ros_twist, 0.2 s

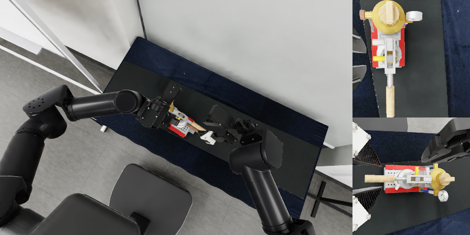R 490 -102 256, 4 45 -89, 99 -12 -1, 40. L 465 31 264, 26 -19 -95, -14 -98 16, 20. Camera 273 -83 1174, 22 12 -97, 45 -89 -1

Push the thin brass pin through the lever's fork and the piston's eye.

right_twist: {linear: {x: 0.002, y: -0.001, z: 0.004}, angular: {x: 0.00, y: 0.00, z: 0.00}}
right_gripper: {position: 0.040}
left_twist: {linear: {x: 0.000, y: 0.000, z: 0.000}, angular: {x: 0.00, y: 0.00, z: 0.00}}
left_gripper: {position: 0.021}
